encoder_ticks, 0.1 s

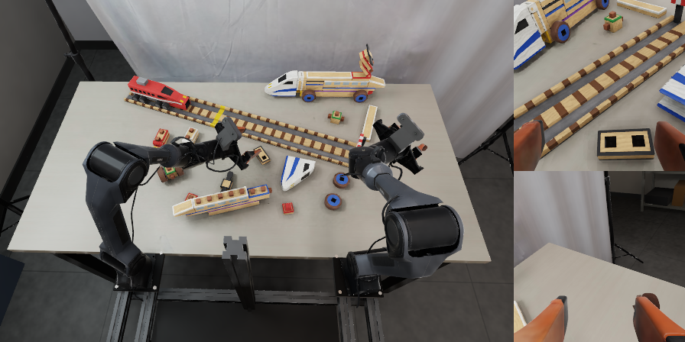R joints 2 81 -35 91 -56 -47, 311 -433 219, 55 -76 -34, -83 -54 -14, 51. L joints -30 109 -48 44 -35 -17, 375 7 108, 55 -71 -44, -83 -53 -16, 82. Camera -192 -49 903, 50 3 -86, 3 -100 -2
2066,2966,1653,3078,1416,1513,51,1710,3285,1497,2544,1655,1853,82

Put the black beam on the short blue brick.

2066,2966,1653,3078,1416,1513,51,1726,3329,1524,2566,1607,1828,83
